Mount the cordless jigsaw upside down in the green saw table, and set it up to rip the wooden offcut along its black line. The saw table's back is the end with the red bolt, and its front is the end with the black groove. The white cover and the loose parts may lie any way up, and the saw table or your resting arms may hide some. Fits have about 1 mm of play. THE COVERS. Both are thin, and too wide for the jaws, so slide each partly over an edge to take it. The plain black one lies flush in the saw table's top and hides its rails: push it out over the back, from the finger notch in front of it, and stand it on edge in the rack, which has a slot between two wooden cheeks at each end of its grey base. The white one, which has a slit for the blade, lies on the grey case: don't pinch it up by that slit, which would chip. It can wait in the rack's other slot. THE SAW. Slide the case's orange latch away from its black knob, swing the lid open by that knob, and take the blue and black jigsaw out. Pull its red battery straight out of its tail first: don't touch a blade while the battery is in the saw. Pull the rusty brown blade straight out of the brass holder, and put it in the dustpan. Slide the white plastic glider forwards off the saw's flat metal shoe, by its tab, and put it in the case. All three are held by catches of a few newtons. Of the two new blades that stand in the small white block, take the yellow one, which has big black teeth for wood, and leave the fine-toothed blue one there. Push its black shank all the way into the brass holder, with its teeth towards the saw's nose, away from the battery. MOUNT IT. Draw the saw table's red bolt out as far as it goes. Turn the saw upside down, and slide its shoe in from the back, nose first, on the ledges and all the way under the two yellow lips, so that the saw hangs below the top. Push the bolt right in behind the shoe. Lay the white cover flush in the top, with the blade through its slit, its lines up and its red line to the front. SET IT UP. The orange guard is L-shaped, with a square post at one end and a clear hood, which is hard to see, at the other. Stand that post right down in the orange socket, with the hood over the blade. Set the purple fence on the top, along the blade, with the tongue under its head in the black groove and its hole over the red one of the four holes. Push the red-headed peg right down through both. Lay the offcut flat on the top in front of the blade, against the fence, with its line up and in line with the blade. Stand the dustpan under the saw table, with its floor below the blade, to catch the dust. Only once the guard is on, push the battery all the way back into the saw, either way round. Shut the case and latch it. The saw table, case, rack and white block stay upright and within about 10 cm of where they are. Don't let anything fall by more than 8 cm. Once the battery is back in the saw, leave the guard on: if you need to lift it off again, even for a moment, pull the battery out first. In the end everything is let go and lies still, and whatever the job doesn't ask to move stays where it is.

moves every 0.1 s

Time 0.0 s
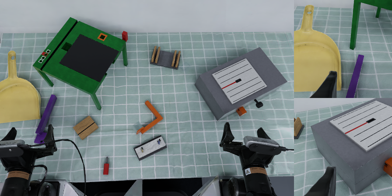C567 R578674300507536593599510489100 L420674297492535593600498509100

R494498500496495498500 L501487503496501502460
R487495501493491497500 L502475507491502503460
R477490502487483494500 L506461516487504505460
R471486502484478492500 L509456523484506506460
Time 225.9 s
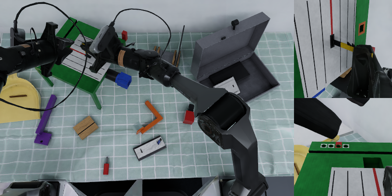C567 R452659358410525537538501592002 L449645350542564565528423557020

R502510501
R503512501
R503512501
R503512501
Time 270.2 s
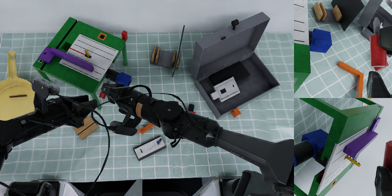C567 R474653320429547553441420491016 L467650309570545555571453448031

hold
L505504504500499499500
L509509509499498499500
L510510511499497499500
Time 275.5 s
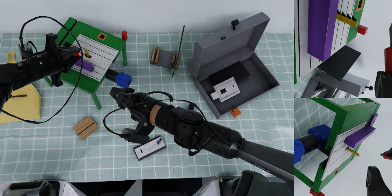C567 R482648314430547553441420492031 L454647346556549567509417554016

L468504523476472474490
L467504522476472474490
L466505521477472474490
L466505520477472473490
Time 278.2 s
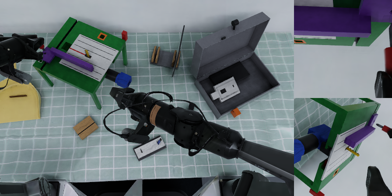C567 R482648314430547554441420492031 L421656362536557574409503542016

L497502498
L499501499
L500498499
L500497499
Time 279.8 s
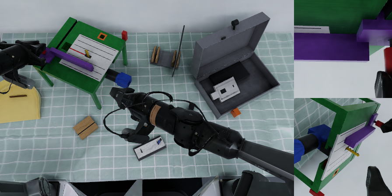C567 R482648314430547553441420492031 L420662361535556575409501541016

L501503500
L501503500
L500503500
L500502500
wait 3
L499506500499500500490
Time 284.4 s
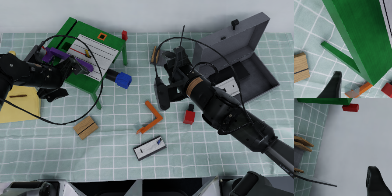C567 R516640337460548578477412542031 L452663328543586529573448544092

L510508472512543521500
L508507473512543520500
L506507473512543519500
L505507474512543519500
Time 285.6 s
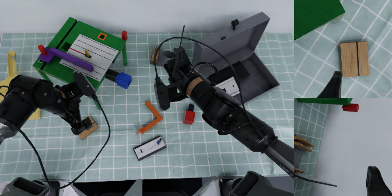C567 R516640337460548578477412542031 L455671306520598510553498415092

L494506484507545515500
L494508485507545515500
L494512487506545515500
L494515489506545515500
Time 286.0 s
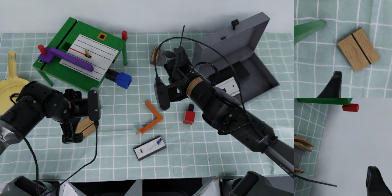C567 R516640337460548578477412542031 L454675301509599508505507400092

L494517491505545515500
L495517493504546514500
L496520497503546514500
L497523498502546514500
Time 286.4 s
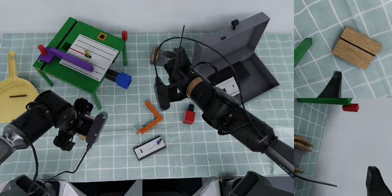C567 R516640337460548578477412542031 L452681298499600507455506411092

L497538509501541512500
L496550520501536511500
L497550525502523507500
L497544526502513503500
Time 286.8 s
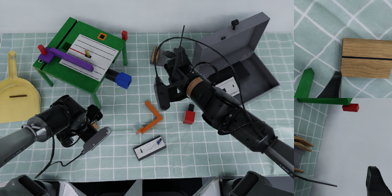C567 R516640337460548578477412542031 L452696302493599508427500432092

L497526518502505501500
L498512510502503501500
L498503504
L498501503
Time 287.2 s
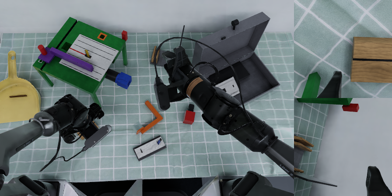C567 R516640337460548578477412542031 L451701305493599509425501434092

L498501502
L498501501
L498501501
hold
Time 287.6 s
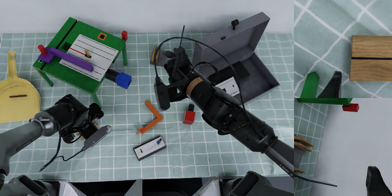C567 R516640337460548578477412542031 L451701305492599510425500434092

hold
hold
hold
L499509501
L498518503
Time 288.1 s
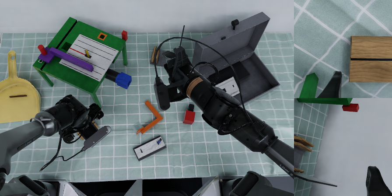C567 R516640337460548578477412542031 L450703305492599509424500435092

L497523504500499500500
L497524505
L498521504
L499518504
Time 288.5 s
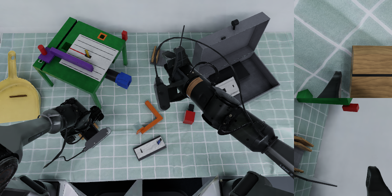C567 R516640337460548578477412542031 L450710306491599509424499435092

L499511503
L500505502
hold
hold
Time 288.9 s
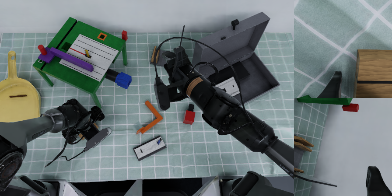C567 R516640337460548578477412542031 L450712307492599510424500435092

L499500500500499499460
L499500500500499500460
L499500500500499500460
L500500500500499500460
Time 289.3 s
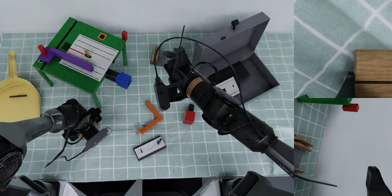C567 R516640337460548578477412542031 L449712307492599510425500434072

L501499500500499499460
L500500500500499500460
L500500501
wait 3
L501488501
L501477500
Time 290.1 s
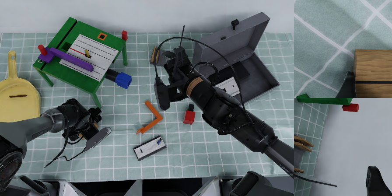C567 R516640337460548578477412542031 L449711307491599510425500434072

L500467498500497499490
L501462495500494498490
L501468487499481498490
L501474481499470497490
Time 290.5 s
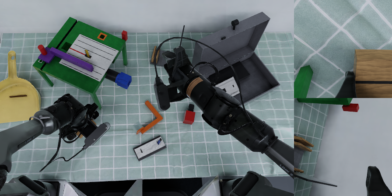C567 R516640337460548578477412542031 L449702305491599508434500425072

L501480479498461497490
L504483479499457497490
L507488483499456497490
L509492487499455498490
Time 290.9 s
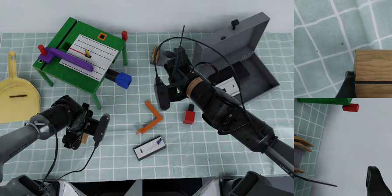C567 R516640337460548578477412542031 L449698299489599503476500403072

L511494491499456498490
L512496493499456499490
L512499493499456500490
L511500493498456501490
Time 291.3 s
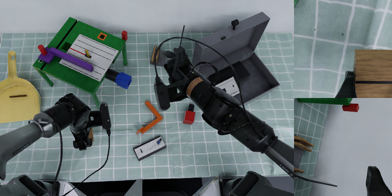C567 R516640337460548578477412542031 L452697298489599498526501403072

L509512494498466501490
L508524495499475501490
L506531497499487500490
L506534499500494499490
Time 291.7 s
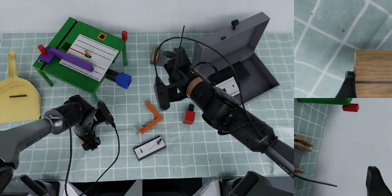C567 R516640337460548578477412542031 L453703296487599493551500414072

L504529499
L503524499
L503514499
L502507499
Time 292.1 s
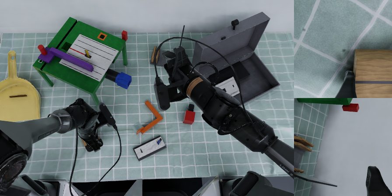C567 R516640337460548578477412542031 L454712296489599494552500415072

L502502499
L502501499
L501500498500501500520
L501500498500501500520
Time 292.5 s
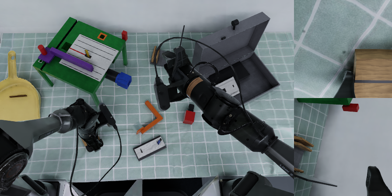C567 R516640337460548578477412542031 L454712296489599493552500415081

L501500498500501500516
hold
hold
hold
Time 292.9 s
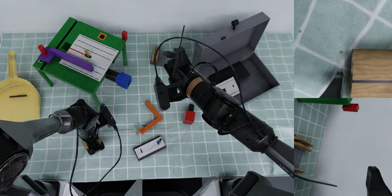C567 R516640337460548578477412542031 L454712296489599493552500414090

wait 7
L502487501
L503475501500500498500
L502473495501501486500
L501477489501502475500
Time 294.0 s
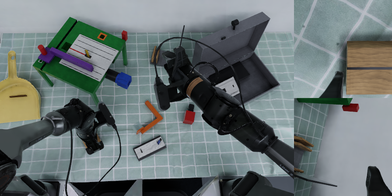C567 R516640337460548578477412542031 L454706295496600494551497414090

L497484491509501468500
L496488497517500467500
L494490506522498475500
L492491511522497483500
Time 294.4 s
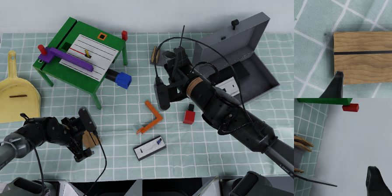C567 R516640337460548578477412542031 L453703292526596506550492414090

L494493511515497491500
L496495508508498496500
L499497505503499498500
L499498504
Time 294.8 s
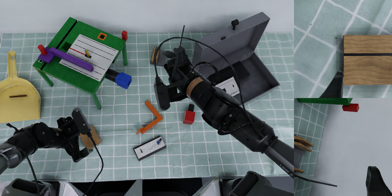C567 R516640337460548578477412542031 L452702294533593518551498414090

L499498503
L499498503
L500499502
hold
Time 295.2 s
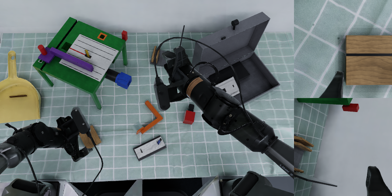C567 R516640337460548578477412542031 L452702294534592518551498414090

hold
hold
hold
L503508503
L506516506500499500500
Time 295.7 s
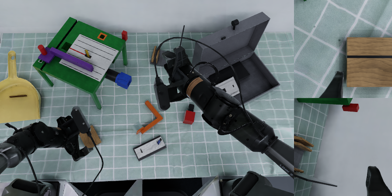C567 R516640337460548578477412542031 L452702295534592519552499414090

L507523507
L507526506500498501500
L506524504
L506521502
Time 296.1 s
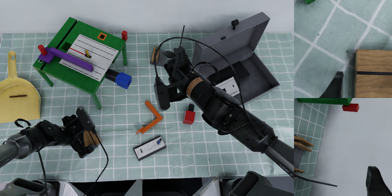C567 R516640337460548578477412542031 L454709298534592522554500416090

L504514499
L502509497
L501506495
L500505495497502501500
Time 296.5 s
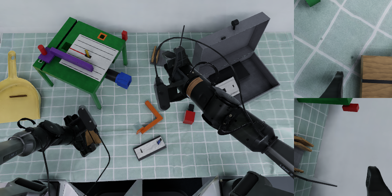C567 R516640337460548578477412542031 L455711300533592523555501416090

L500505494497502501460
L500505494497502501460
L500503496498501501460
L500503496498501500460
